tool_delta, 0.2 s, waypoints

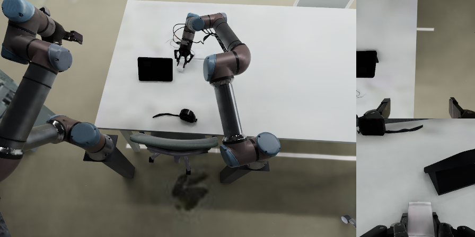R 21 1069 919, -24 75 -62, -93 0 36, 38. L -489 669 714, 1 87 49, -100 -1 3, 87. Camera 1092, 0 90 43, 100 0 0

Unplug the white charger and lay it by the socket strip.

R495499506500501500462
